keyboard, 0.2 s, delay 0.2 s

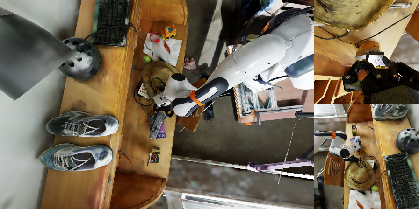R 27 853 -28, -23 79 -57, 93 0 -38, 53. Camera 944, 0 100 6, 100 0 0

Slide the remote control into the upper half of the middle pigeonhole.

> x44
